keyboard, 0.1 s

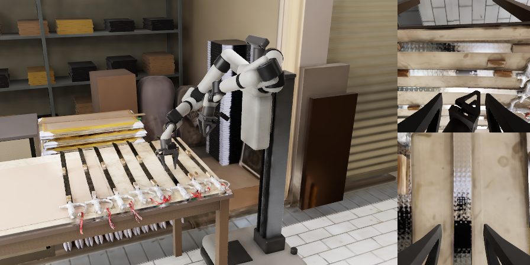R -134 784 1666, 17 86 -47, -94 0 -33, 45. L 26 647 1765, -18 98 -7, 34 0 -94, 46. Camera 819, 0 34 94, 100 0 0

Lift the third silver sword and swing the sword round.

R> f2 L> x1
